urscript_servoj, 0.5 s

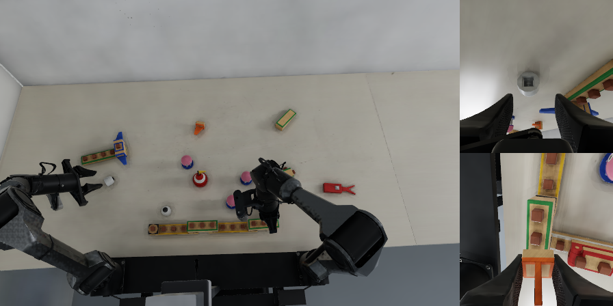R joints 37 87 -47 5 69 -60, 141 -176 112, -25 -12 -96, 96 6 -26, 31. L joints 41 112 -53 -48 57 -40, 295 381 57, 32 -55 -78, 88 47 3, 46. Camera -40 -48 1013, 40 -3 -92, -5 -100 1
servoj([0.6461, 1.5173, -0.8138, 0.0797, 1.2044, -1.0510]) # right
rq_move(176) # right
servoj([0.7158, 1.9527, -0.9172, -0.8416, 0.9965, -0.7000]) # left
rq_move(138) # left

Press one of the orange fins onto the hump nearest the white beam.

servoj([0.6581, 1.5444, -0.7822, 0.1025, 1.1509, -1.0468]) # right
rq_move(255) # right
servoj([0.7063, 1.9738, -0.9080, -0.8416, 0.9910, -0.7085]) # left
rq_move(137) # left
